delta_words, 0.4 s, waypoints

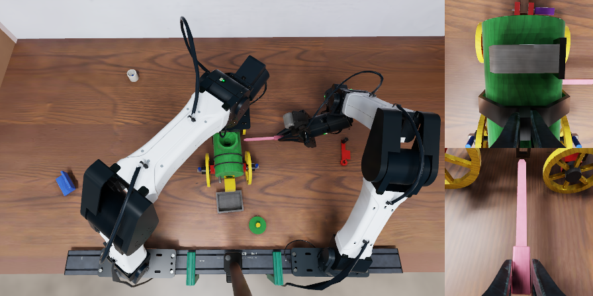R 181 745 302, -81 59 -6, -7 0 100, 11. L 8 617 290, -1 96 27, 100 0 6, 7. Camera 794, 0 94 34, 100 0 0

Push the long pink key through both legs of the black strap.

R left 1 up 2 away 1 tipaway 0 close 11 L right 0 tipaway 0 close 7
